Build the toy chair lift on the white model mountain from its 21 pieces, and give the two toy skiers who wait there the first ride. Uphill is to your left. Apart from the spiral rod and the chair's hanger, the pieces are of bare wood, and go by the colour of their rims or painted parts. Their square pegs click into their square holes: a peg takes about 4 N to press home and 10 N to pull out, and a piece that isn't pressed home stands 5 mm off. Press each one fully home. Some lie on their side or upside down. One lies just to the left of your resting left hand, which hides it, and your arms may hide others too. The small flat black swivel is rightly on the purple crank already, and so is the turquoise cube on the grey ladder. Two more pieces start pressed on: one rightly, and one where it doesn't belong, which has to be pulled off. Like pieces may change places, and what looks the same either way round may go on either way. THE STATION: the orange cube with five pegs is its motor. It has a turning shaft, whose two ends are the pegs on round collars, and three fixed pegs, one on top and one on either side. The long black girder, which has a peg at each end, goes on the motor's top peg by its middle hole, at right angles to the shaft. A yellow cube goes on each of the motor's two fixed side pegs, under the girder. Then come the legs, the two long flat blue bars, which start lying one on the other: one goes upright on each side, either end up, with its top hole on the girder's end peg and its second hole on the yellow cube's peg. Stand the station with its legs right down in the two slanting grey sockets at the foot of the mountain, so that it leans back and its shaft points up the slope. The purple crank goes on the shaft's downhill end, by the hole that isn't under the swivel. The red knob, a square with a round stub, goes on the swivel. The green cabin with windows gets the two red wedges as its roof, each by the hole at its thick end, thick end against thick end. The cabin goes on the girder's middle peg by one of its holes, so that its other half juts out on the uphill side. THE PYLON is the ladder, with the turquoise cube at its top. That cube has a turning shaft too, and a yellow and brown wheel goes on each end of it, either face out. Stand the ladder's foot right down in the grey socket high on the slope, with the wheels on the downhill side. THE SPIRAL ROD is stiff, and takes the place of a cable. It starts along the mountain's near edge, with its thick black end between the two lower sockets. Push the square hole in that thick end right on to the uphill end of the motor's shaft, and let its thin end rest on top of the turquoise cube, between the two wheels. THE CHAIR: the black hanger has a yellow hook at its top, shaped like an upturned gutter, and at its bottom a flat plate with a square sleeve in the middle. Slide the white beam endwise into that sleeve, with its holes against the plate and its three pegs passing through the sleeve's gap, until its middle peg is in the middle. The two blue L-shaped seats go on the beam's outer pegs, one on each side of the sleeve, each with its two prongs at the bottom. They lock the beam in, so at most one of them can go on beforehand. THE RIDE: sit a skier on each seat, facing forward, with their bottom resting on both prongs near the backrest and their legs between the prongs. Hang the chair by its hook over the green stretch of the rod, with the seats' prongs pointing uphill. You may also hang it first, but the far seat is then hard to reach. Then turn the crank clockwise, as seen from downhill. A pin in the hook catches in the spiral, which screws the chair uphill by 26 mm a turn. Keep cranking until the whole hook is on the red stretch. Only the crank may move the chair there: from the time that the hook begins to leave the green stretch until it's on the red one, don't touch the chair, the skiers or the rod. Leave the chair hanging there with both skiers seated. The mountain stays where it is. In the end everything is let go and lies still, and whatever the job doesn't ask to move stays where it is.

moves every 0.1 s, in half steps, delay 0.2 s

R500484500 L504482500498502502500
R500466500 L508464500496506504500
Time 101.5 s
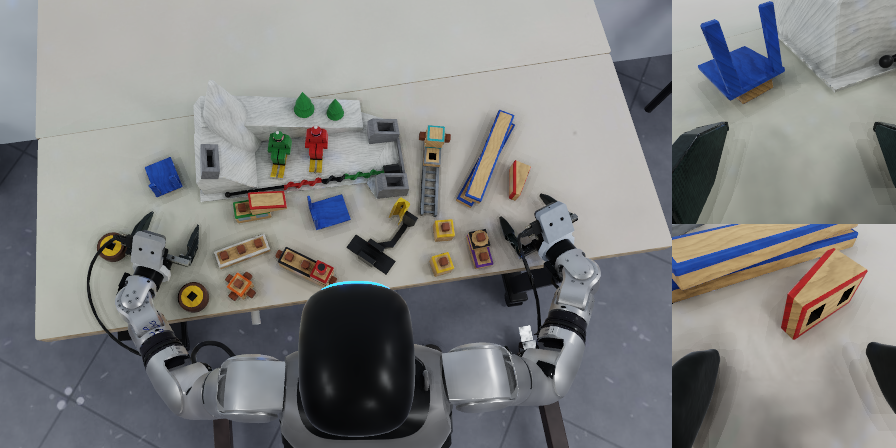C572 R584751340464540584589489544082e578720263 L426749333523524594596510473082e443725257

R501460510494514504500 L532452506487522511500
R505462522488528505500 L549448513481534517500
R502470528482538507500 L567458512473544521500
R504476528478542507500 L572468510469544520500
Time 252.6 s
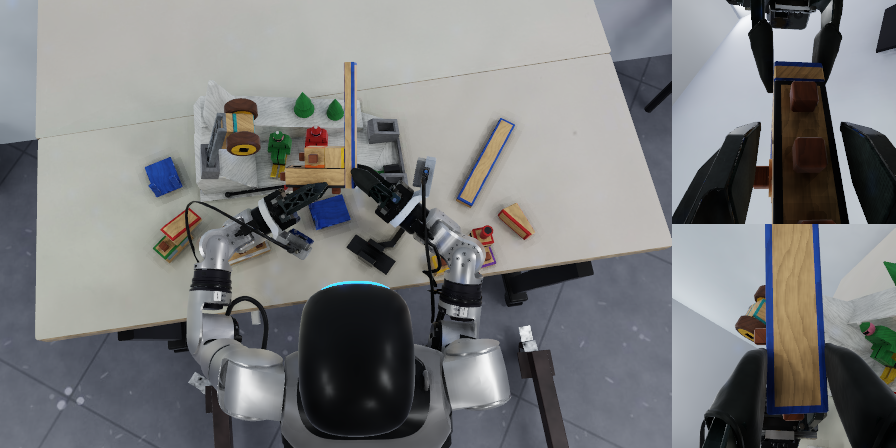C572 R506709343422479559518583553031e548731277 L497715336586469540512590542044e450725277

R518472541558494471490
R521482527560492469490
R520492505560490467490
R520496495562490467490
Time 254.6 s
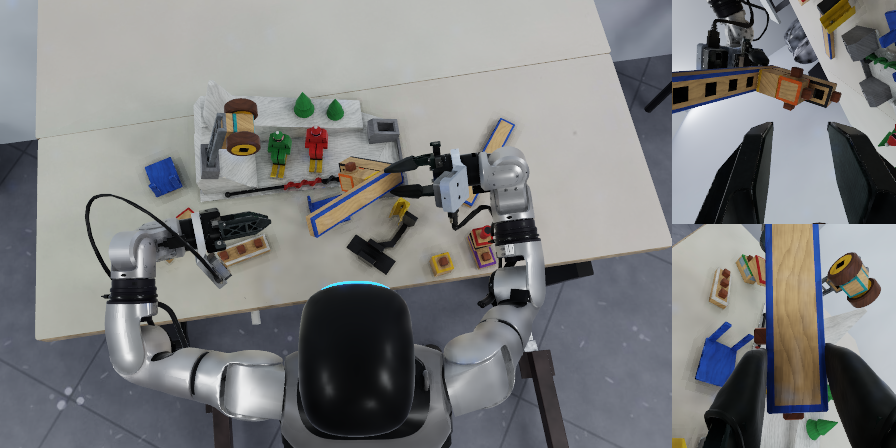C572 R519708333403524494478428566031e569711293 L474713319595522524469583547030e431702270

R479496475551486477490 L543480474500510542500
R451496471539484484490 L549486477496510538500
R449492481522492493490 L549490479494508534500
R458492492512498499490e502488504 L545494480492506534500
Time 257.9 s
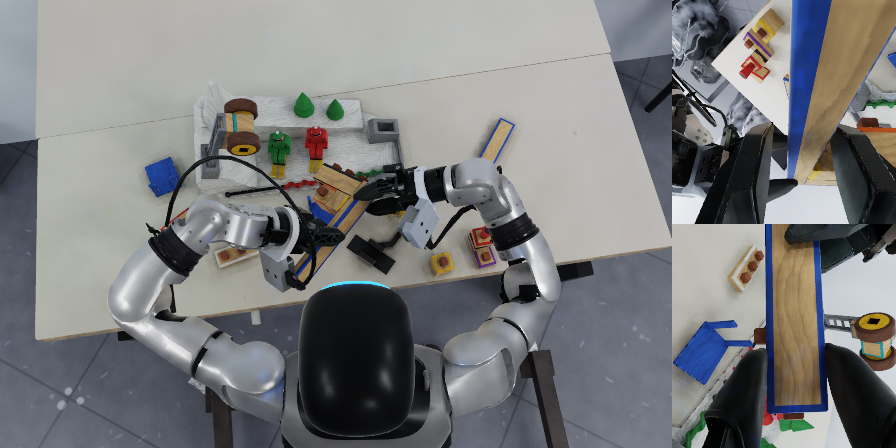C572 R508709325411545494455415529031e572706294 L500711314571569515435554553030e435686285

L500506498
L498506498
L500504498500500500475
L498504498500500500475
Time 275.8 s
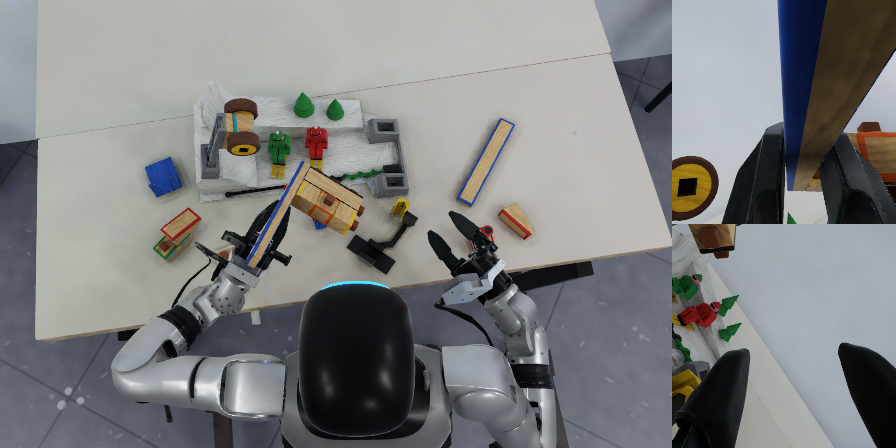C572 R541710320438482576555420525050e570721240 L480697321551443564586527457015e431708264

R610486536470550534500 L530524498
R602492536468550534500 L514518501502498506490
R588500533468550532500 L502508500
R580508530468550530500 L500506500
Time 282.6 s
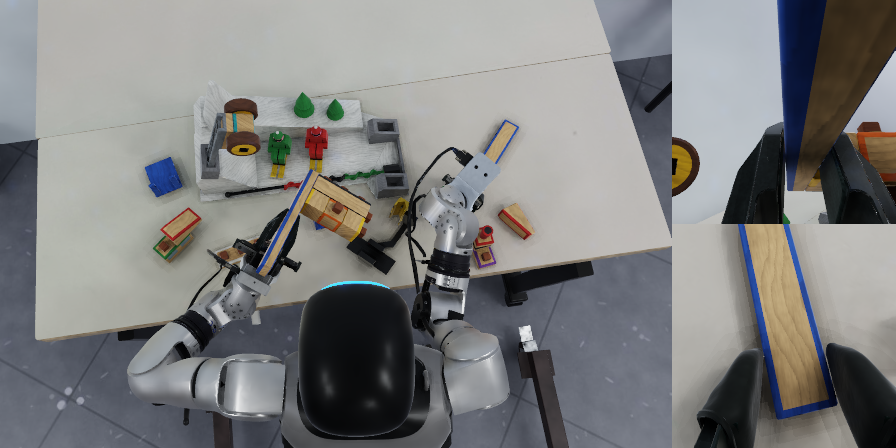C572 R564752349549572549571500430036e541727286 L484702319551441563586528457015e434714263

hold
hold
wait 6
R500488500 L513502519480510501490
R500474498 L526504535462518502490
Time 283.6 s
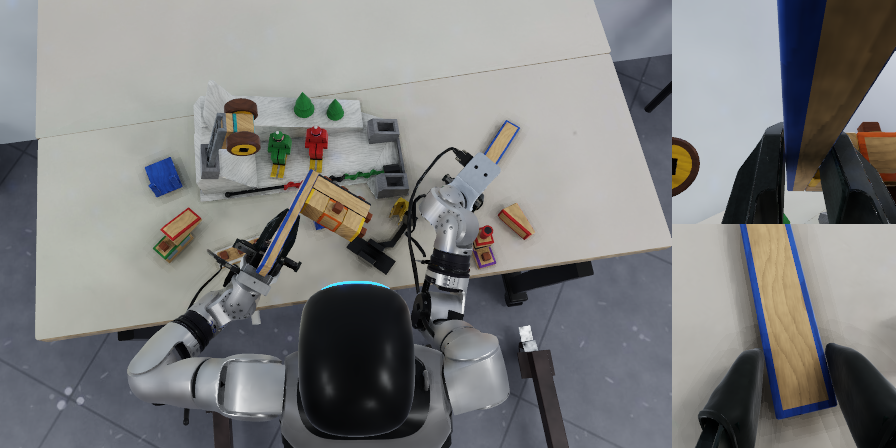C572 R564752349549572549571500430035e541727286 L484702319551441563586528457015e434713264

R500462500 L537508550444526501490
R500456504504500502484 L541514552438528501490
R500452504 L541518554436528501490
R502450502 L541518552434528500490
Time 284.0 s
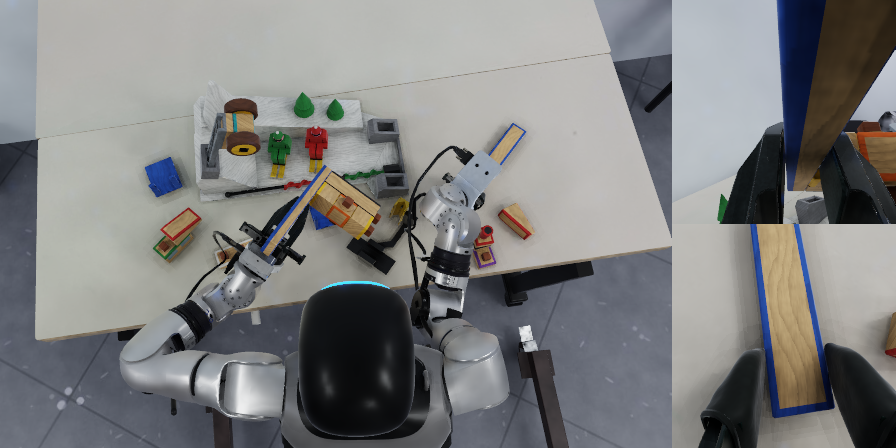C572 R564748348550572548571498430033e540726287 L488701325559455567580521443015e433709268

R510438493516488497490 L541518550434528502490
R519432483528476494490 L541518550434530502490
R517430477543464488490 L540518546440528503490
R513434477551460487490 L534516544444526503490
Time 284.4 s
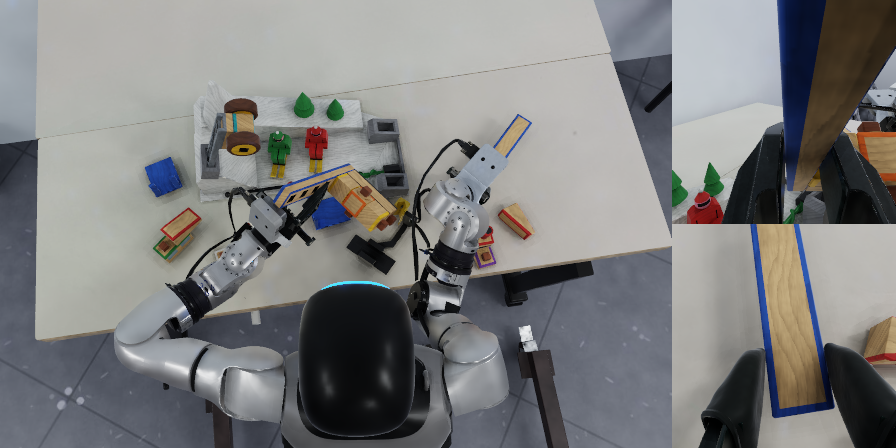C572 R565740347549570552573500432033e540725288 L496703334571480567568498427015e433703275

R501438474553456485490 L526516537452520503490
R487436477557454487490 L520510531458518502490
R475434477557452489490 L519508527464516500490
R471434474557454489490 L518504529466514500490
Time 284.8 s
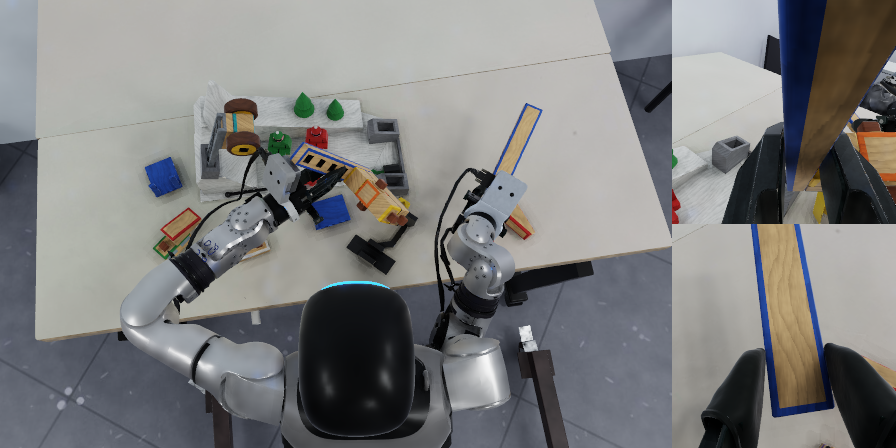C572 R569732341540550577586507450033e550731275 L502705341581501558557476421015e435699282

R469434474557458489490 L518502529468514500490
R467434472557460489490 L518500529468514500490e534498540
R463432472557462487490 L509498521478510501490e525504525
R462432468557462485490e512468419 L501490512490504499490
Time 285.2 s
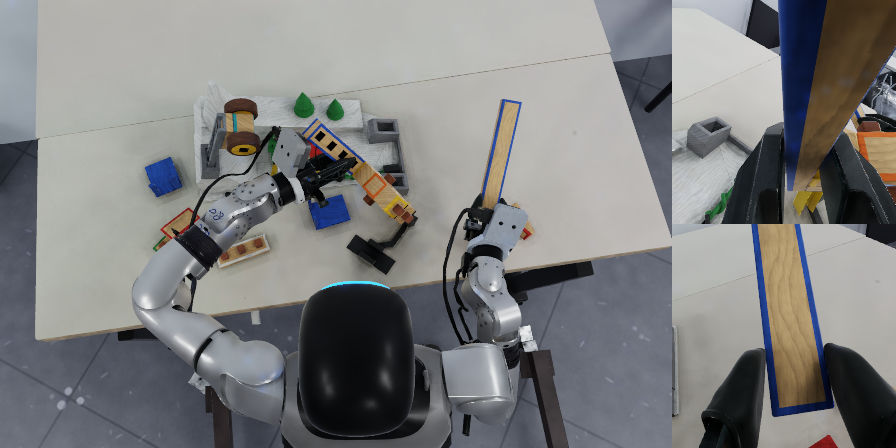C572 R564726335518525595597513478033e561730253 L506707346586514549550461423015e439698288

R452434463557462483490e506470434 L494480508
R446440459555460483490 L498484504
R434440454555460483490 L500484504
R430444452555460483490 L500484504
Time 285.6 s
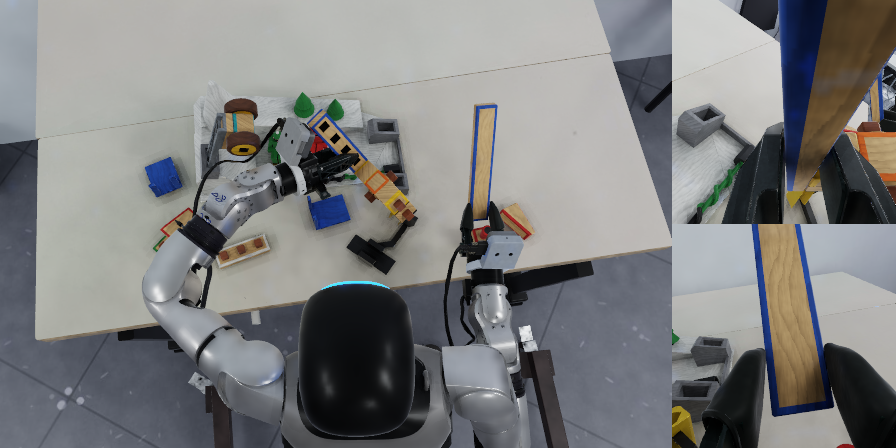C572 R556718330496495600599510505033e562726239 L507708347587518545549455425015e442699291

R421448448553460483490 L500486502
R415454447553460483490 L500488502e504512500
R417462449545466484490 L500494500e504514500
R420468454539470486490 L500496502
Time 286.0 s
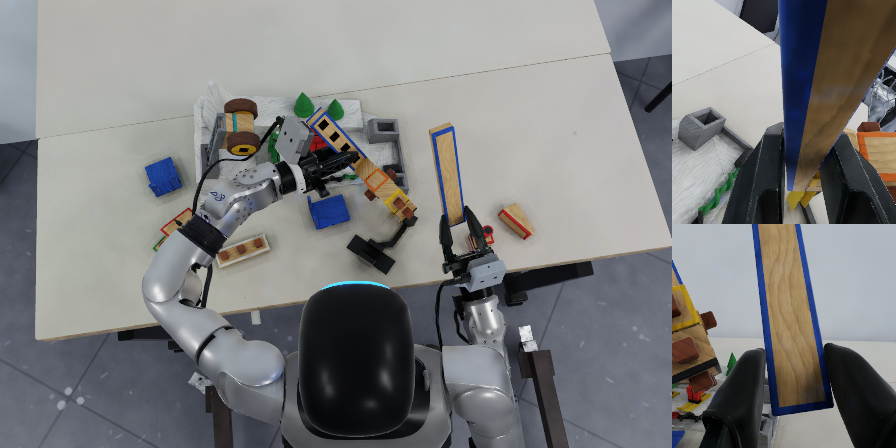C572 R543708323470466589595497530033e559725236 L507707347587517546548455425015e442699291

R437484479527480489490
R452500501516488493490
R475508509506496496490
R492508504
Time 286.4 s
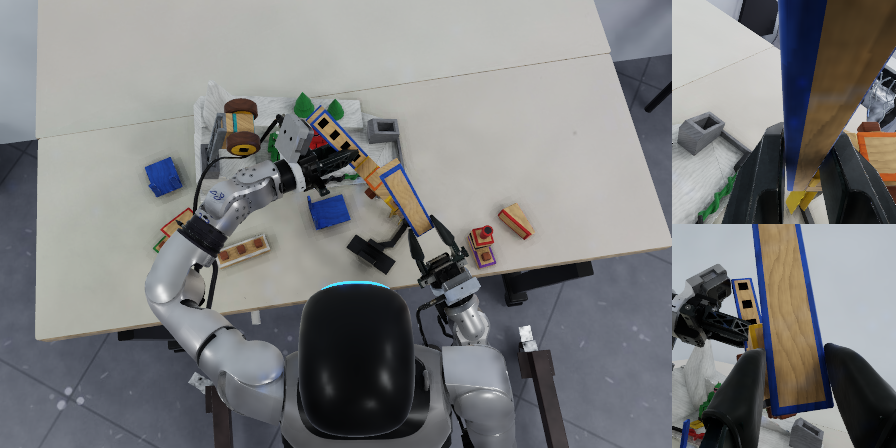C572 R529703318453450573588482544033e557727238 L507706348587517546548456424015e442700291

R502504498
R504500498
R504498496
R504498498
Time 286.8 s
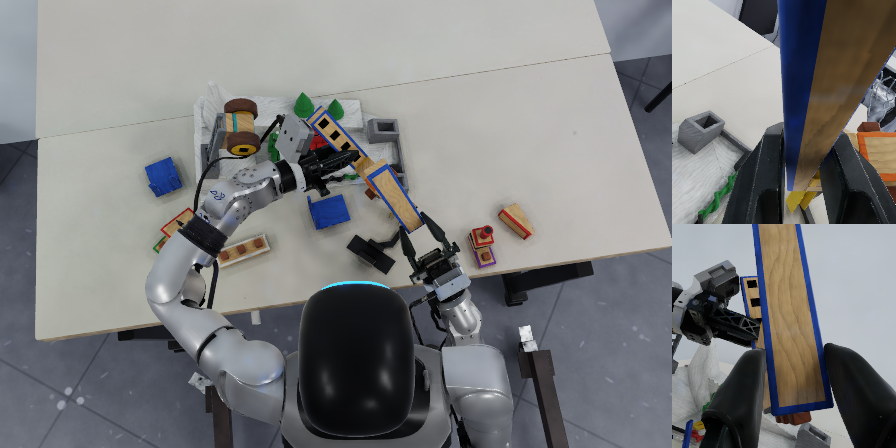C572 R527705318452450573588481545033e556728240 L507706348587517546548456424015e442700291

R504498498
hold
hold
hold
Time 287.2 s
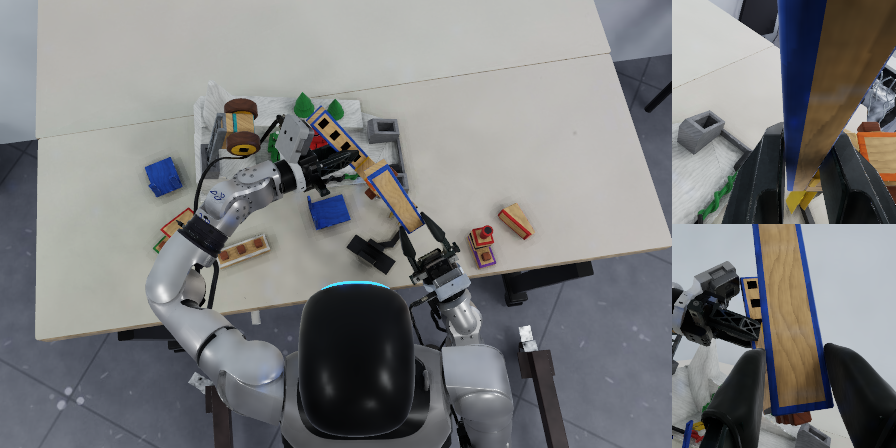C572 R527705318452450572588481545033e556728240 L507706348587517546548456424015e442700291

hold
hold
R504502496508496494490
R506506492515494487490
R506506494511496489490
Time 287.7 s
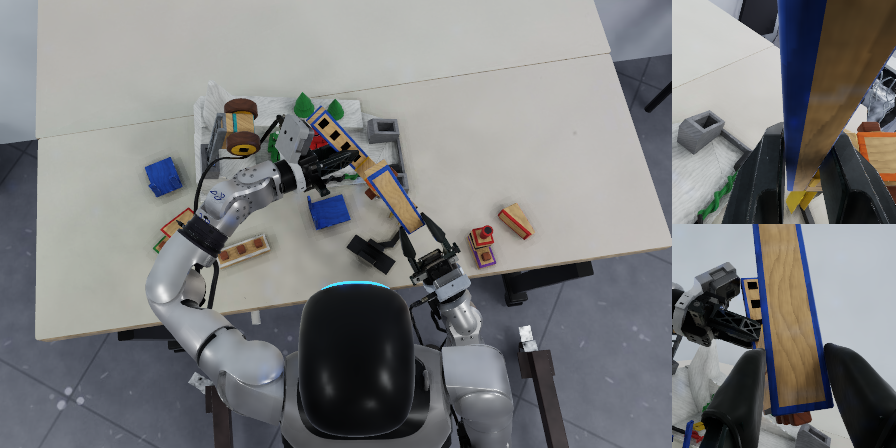C572 R527704318452450572587480545033e556728240 L507706348587517546548456424015e442700291

R506502498
R504500502
R504500502
R504500502
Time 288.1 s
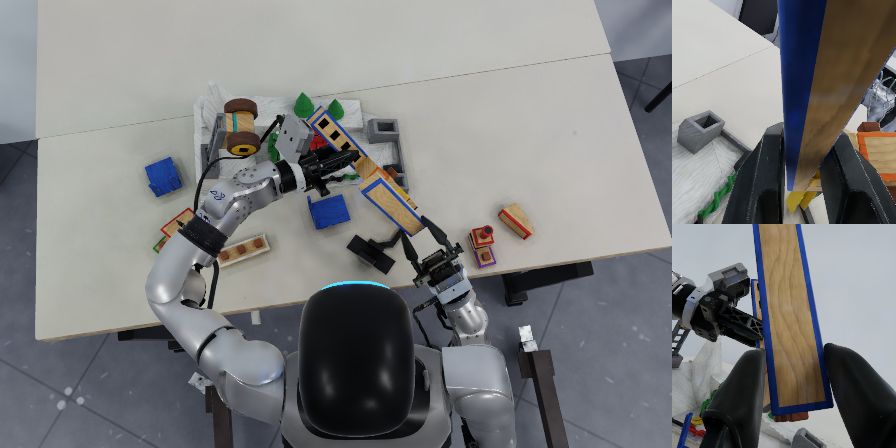C572 R528705317447449568585473546033e558728241 L507706348587517546548456424015e442700291

R504500502
hold
hold
hold
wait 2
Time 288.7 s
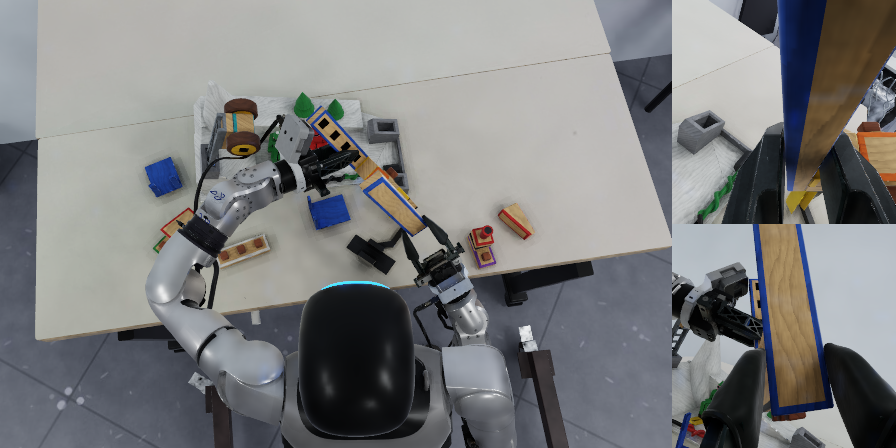C572 R528705317447449568585473545033e558728242 L507706348587517546548456424015e442700291

R498500502502498500490
R496502504
R494504506
R494504506
R494502506
R494502506
